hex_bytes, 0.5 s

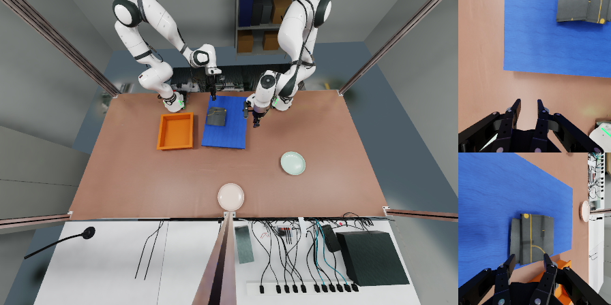R -143 856 796, 4 78 -63, -5 -62 -78, 58. L 167 787 502, -1 100 0, 4 0 100, 35. Camera 1051, -2 94 34, 100 2 0

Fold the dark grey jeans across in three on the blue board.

6F29CE520A5D7B580659B7FC8017FF7FE7F78039AD
